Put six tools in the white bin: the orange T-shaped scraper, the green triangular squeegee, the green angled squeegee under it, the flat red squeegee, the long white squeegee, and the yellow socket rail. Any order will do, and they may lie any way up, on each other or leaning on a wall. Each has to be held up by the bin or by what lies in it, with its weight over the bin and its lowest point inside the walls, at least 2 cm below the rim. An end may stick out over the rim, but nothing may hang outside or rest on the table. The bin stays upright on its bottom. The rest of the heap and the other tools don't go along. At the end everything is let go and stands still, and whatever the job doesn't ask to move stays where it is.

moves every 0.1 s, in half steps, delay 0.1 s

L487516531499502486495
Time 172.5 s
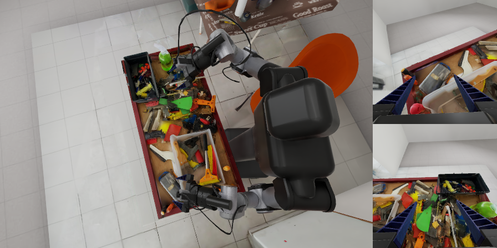C576 R485705359423559477471499596103e579705389 L488735225419557510514502599103e591730216

L475532562496504472495
L463536591495508464492e382474502
L460542598495508460494e374460502
L458542594491508461491
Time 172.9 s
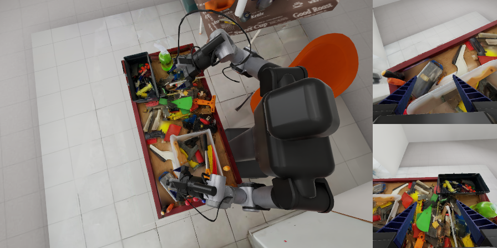C576 R485705359423559477471499596103e579705389 L482743240436576511518501598094e574725219

L460544596491506461493
L460546600493506458491e388428549
L462546595493506458494e390410549
L466536571491506467493
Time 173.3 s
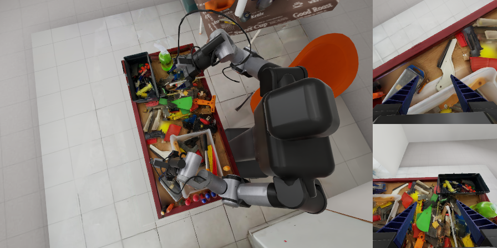C576 R485705359423559477471499596103e579705389 L473752260461592508522500598083e553713228

L475530562494504472500
L489518533497502484500
L499504510e486480501
Le495494490
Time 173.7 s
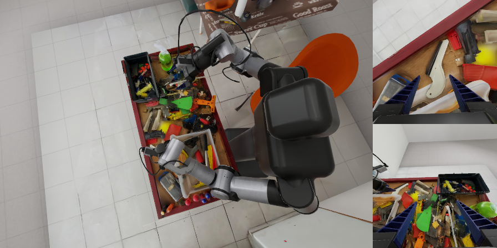C576 R485705359423559477471499596103e579705389 L471756268473596507523499597079e543702236

L498498496
hold
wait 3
L494520502
L490540503498498500500
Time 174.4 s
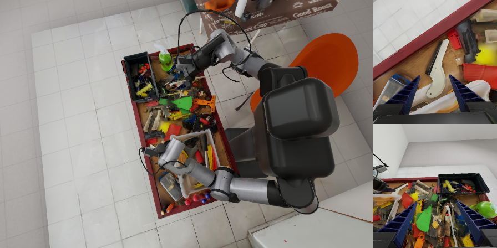C576 R485705359423559477471499596103e579705389 L469757268472596507524500597079e542701235

L494544502
L496532502e491488491
L496528500e489486485
L493526493
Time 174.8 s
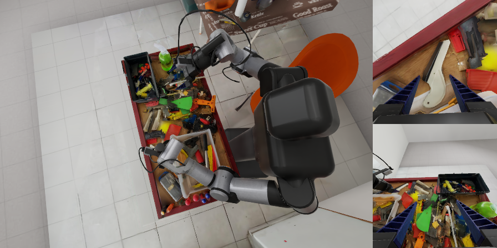C576 R485705359423559477471499596103e579705389 L468765269473596506523500597079e541700235

L498516498
L500506502
hold
hold
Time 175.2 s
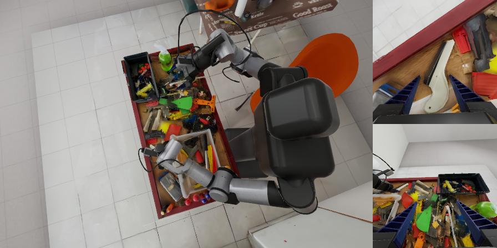C576 R485705359423559477471499596103e579705389 L467766268473596506523501597079e541699234

hold
hold
L502500500500500500460
L500500500500500500460
L500502500500500500460
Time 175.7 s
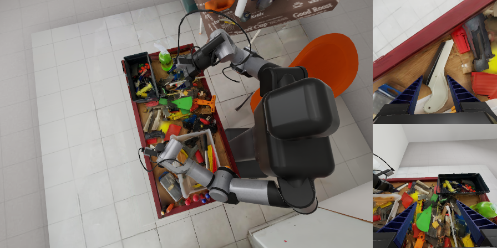C576 R485705359423559477471499596103e579705389 L468766269473596506523501597058e541699234

L500502498500500500460
L502502500500500500460
L502502500500500500460
L492488505502524502490
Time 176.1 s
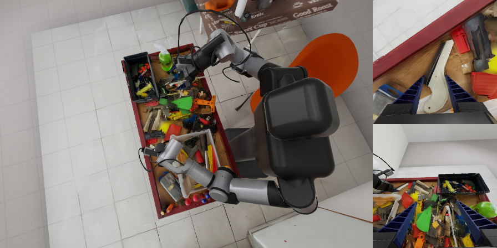C576 R485705359423559477471499596103e579705389 L467766269472596506523501597058e540699234

L483474511504546504490
L469458513507562507490
L465452517509574509490
L480430506506556505490
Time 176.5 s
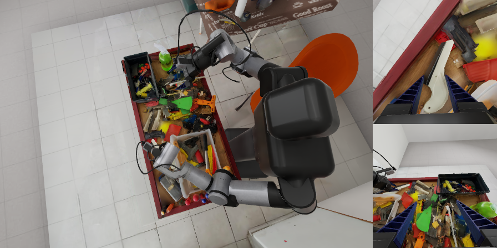C576 R485705359423559477471499596103e579705389 L464760272476594522565499576058e538695231

L498410500502536502490
L518418501498530504490e489476465
L536436503496528504490e498494456
L528470498494518502490
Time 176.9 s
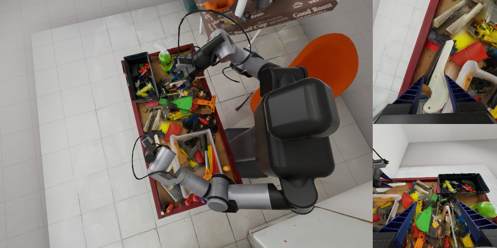C576 R485705359423559477471499596103e579705389 L468745272481594527581499559058e535690227

L506488502498506502490
hold
hold
L534492497500508500490
L570488496498516500490
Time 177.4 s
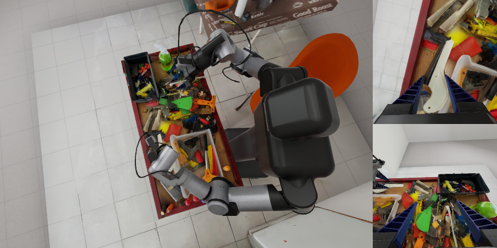C576 R485705359423559477471499596103e579705389 L471744272482595527583500555058e537692222

L598486498498524500490
L610486499498528500490
L614490497498528502490e526518432
L616496498498528502490e524506430
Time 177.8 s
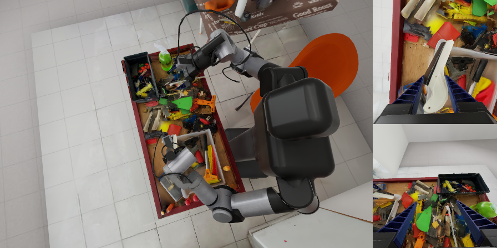C576 R485705359423559477471499596103e579705389 L493741271488595529592500540058e543699213

L606526495494528502490
L598550498496528500490
L568568496498524498490
L538574499498520500490e519504466
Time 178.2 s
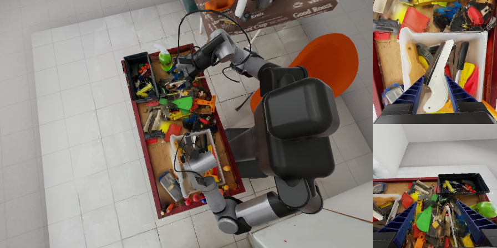C576 R485705359423559477471499596103e579705389 L512750271493596528598501521058e548703203

L516560497498510500490e506490471
L508542495
L500518500500500500514
L500506498500500500514
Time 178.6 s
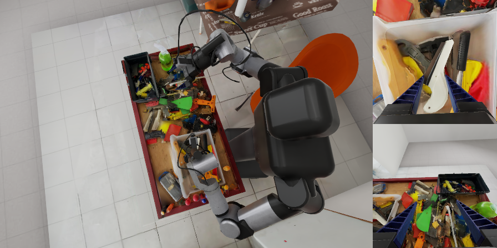C576 R485705359423559477471499596103e579705389 L515759270495596528599501517058e551703200

L498500502500500500512e494488495
Le494488495
hold
hold
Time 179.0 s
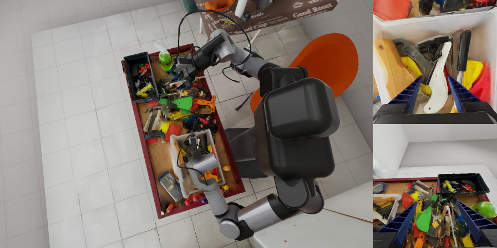C576 R485705359423559477471499596103e579705389 L515760270495596528599501517070e550702199

hold
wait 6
R515536487512514475500 L499462488502498502500
R532570473526528452500 L498422478504498502500
R542588454535530437495e378392508 L488398455512492505500
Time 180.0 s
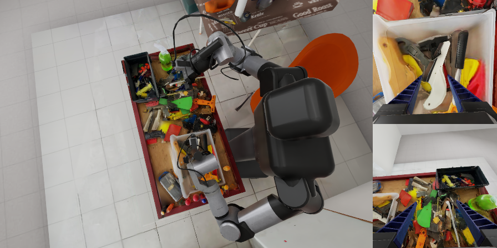C576 R488712357433574491482496598103e571698389 L515752268495596529598500518070e551698194

R546600450538532427495e361350493 L485396435521488506500e527442413
R553610460541532416494e351346450 L481412409521486506500e552442397
R559616465547536408500e347366396 L478426399521486506500
R556600475545534416500e369402376 L477446390521484506500
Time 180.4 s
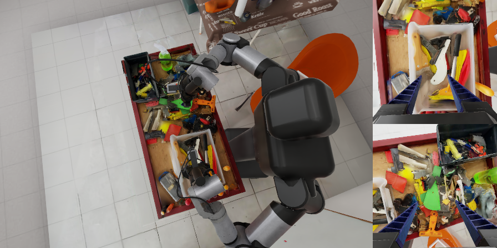C576 R497732345475596514492483598097e548679383 L512734252488590542596500526070e560689179

R549582482542530426500e395438364 L474458384521484508500
R522540496527520460500e440458411 L476464378521484506500
R497506508509508491500 L476464376521482506500
R496496504 L474464376521482508500
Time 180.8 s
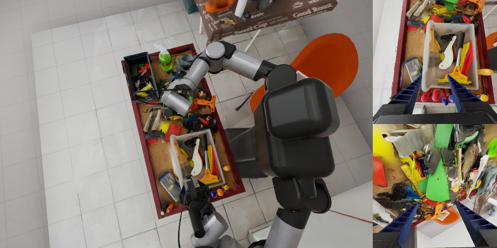C576 R503742343509594532497468595097e534669367 L507725228479581554594500535070e576684166

L476464376521482508500
Re496470498 L476464376521482508500e536514495
Re496462498 L476464376519482508500e518516501
R497498506 L480470401517486507500
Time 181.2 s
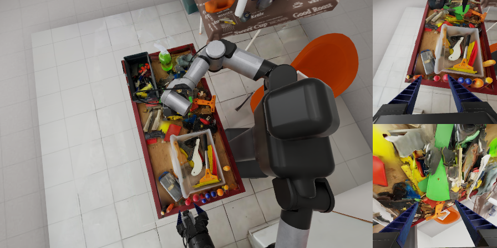C576 R503742343509594532496468595097e533667367 L502717203468571562589501545070e585684163

L486476423512488505500
L493488460508494503500
Re498476496 L497494486
Re498478496
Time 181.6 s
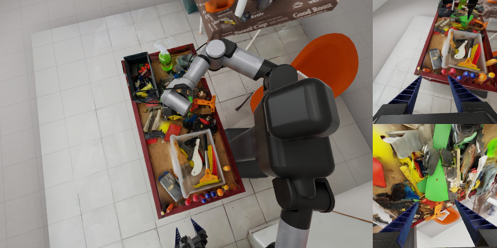C576 R504742342510594532496468595097e533665367 L500714193463566565587500550070e586684163

R498498502
hold
hold
hold
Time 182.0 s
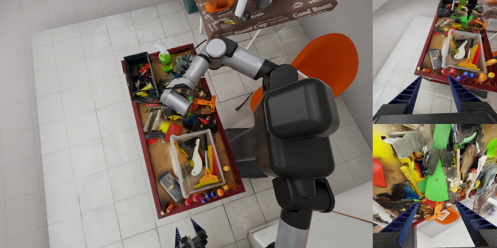C576 R504742343510594532496468595097e533663366 L500714193463566565587500550070e586684163

hold
hold
hold
hold
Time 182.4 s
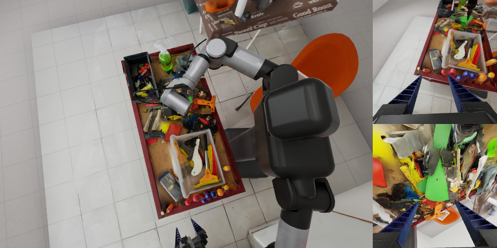C576 R504742343510594532496468595097e533663367 L500714193463566565587500550070e586684163

R503520508502500500500
R507540515504502500500
R511544517
R507534511e500498500
R505528510e500490500
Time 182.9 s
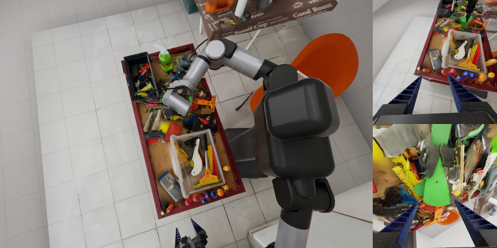C576 R505750345510594533497467594097e533665367 L500714193463566565587500550070e586684163

R501524512
R503514508
R502506504
hold
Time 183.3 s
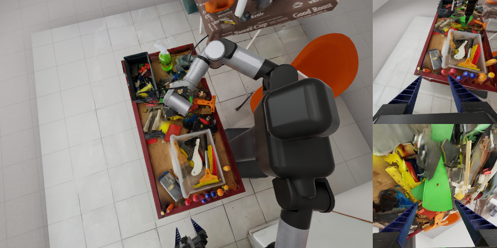C576 R505752346510594534498466594097e533664367 L500714193463566565587500550070e586684163

hold
hold
R500502500500500500460
R500502500500500500460
R500502500500500500460
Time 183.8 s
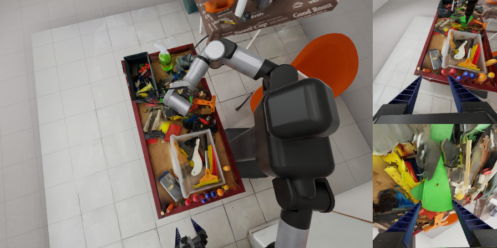C576 R505752347510594534498466594075e533664367 L500714193463566565587500550070e586684163

R500500500500500500460
R500500500500500500460
R500500500500500500460
R530488500
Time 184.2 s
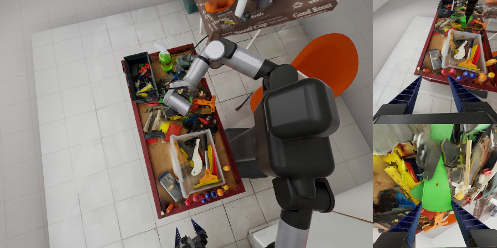C576 R505752347510594534498466594075e534664368 L500714193463566565587500550070e586684163

R558474499
R549456480494484500490
R525446460490470505490
R508462469495480506490
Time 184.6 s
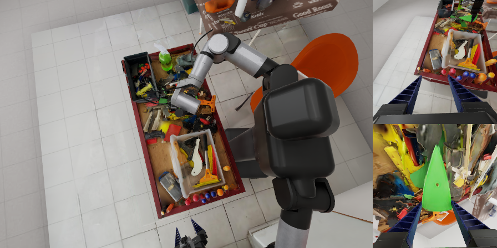C576 R514745342505595531488470594075e536660372 L500714193463566565587500550070e586684163

R503486490500494502490e500480496
R498496502e500486496
R496496500
hold
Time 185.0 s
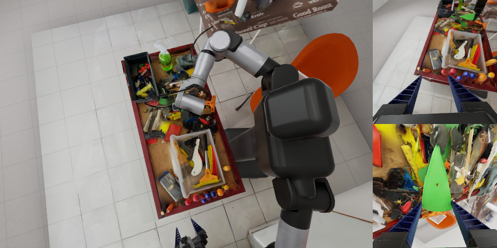C576 R514744342504595532487469594075e536657372 L500714193463566565587500550070e586684163

hold
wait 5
R501488462492478503490
R502476422486456505490
R498480382482440505490
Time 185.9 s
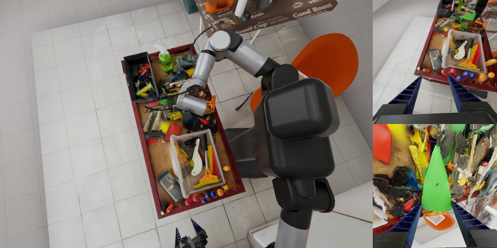C576 R514741334498596527473473593075e534657369 L500714193463566565587500550070e586684163

R499494366480434506490
R502500359478434502490
R503502361480434500490
R499522366480434498490
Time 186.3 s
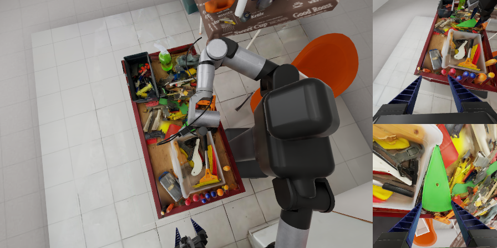C576 R514741306488599509432485572075e530658358 L500714193463566565587500550070e586684163

R499540372480434496490
R503562393481440492490
R503578411485442491490e497572460
R502568454492468495490e502562476
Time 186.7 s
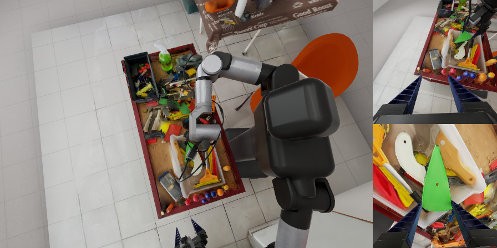C576 R514752282492599491405496532075e528665348 L500714193463566565587500550070e586684163

R505550482496494496490
R500526496500500498514
R502512500500500498514
R500502500500500500512
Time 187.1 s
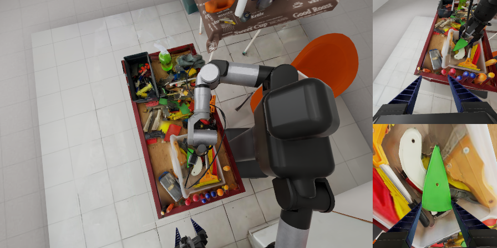C576 R515758280494599489404498529086e528672345 L500714193463566565587500550070e586684163

hold
hold
hold
R503466514500512500500
R508428525500524498500
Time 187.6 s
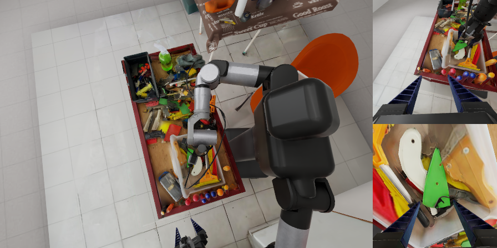C576 R516757282495599490406498533087e528670348 L500714193463566565587500550070e586684163

R512410549500542498491
R520416575502556498491
R528448598502558496487
R533474608500558496491e539496605
